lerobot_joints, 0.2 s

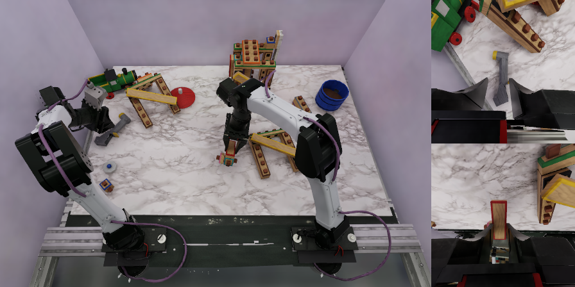R joints 38 125 112 -74 -8 49, 295 -13 88, -7 13 -99, -19 -97 -11, 31. L joints 31 111 80 -33 43 56, 418 457 76, 63 -41 -66, -56 -83 -2, 50. Camera -107 49 848, 48 -1 -88, -1 -100 0
{"right_j1.pos": 37.8, "right_j2.pos": 125.2, "right_j3.pos": 111.6, "right_j4.pos": -73.8, "right_j5.pos": -8.0, "right_j6.pos": 49.0, "right_grip.pos": 36, "left_j1.pos": 31.4, "left_j2.pos": 111.1, "left_j3.pos": 79.8, "left_j4.pos": -32.7, "left_j5.pos": 42.7, "left_j6.pos": 56.3, "left_grip.pos": 58}

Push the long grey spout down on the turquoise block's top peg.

{"right_j1.pos": 37.6, "right_j2.pos": 127.7, "right_j3.pos": 109.5, "right_j4.pos": -72.6, "right_j5.pos": -6.2, "right_j6.pos": 47.8, "right_grip.pos": 0, "left_j1.pos": 30.4, "left_j2.pos": 111.4, "left_j3.pos": 78.1, "left_j4.pos": -33.2, "left_j5.pos": 40.0, "left_j6.pos": 56.5, "left_grip.pos": 57}
